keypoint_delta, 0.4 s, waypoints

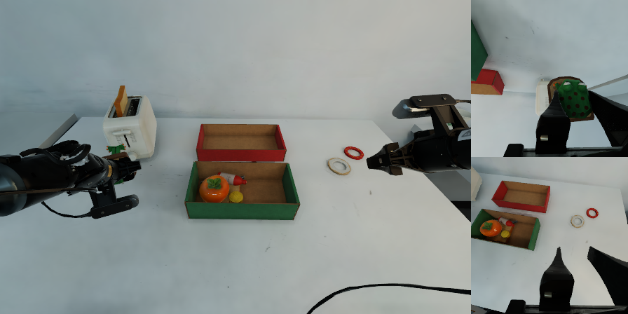R 307 270 288, -11 78 62, 98 0 18, 49. L -300 380 338, -29 74 61, -92 -4 -39, 52. Camera 512, 1 68 73, 100 -2 0

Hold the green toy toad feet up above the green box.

R496497501502498501493500498 L509496502551506521475495491
